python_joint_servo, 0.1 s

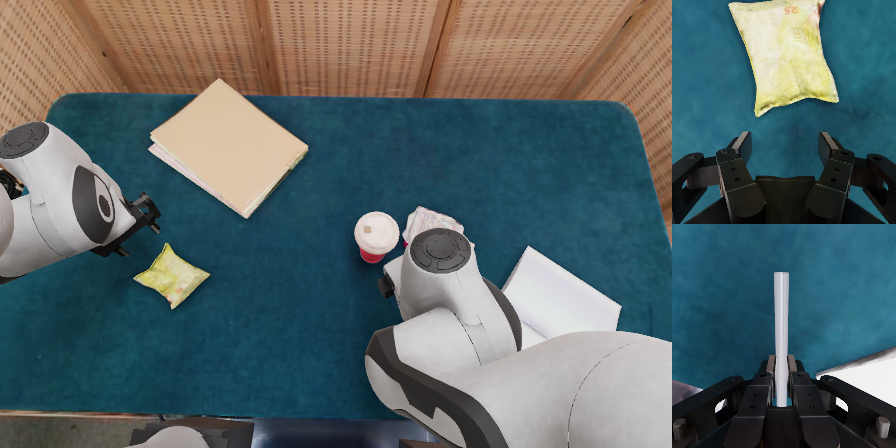R joints 32 -10 -13 -169 -10 147 -49, 253 -163 65, -19 -12 -97, 54 -84 0, 9. L joints 0 8 20 -149 -10 153 115, 395 397 59, -5 -5 -100, -75 66 0, 60. Camera 143 -20 861, 37 4 -93, 10 -99 0
right.servo_j([0.556, -0.175, -0.229, -2.958, -0.168, 2.557, -0.864])
right.gripper.move(0.009)
left.servo_j([-0.006, 0.144, 0.345, -2.605, -0.175, 2.673, 2.003])
left.gripper.move(0.060)

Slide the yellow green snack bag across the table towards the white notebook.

right.servo_j([0.553, -0.180, -0.226, -2.949, -0.174, 2.526, -0.846])
right.gripper.move(0.000)
